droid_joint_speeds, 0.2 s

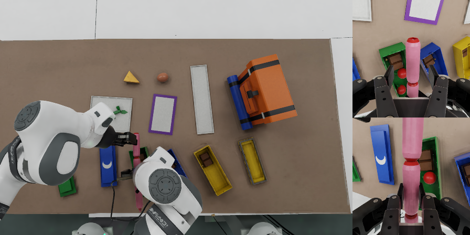R joints 28 10 25 -118 16 141 38, 345 141 139, -2 37 -93, 7 -92 -38, 26. L joints -7 -6 -14 -126 -28 115 -6, 446 168 173, -18 -37 -91, 6 -93 37, 56. Camera 450 -11 870, 12 1 -99, -1 -100 -1

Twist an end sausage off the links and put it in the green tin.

[-0.01, 0.00, 0.00, 0.00, 0.00, 0.00, 0.00, 1.00, 0.00, 0.00, 0.00, 0.00, 0.00, 0.00, 0.00, 0.36]
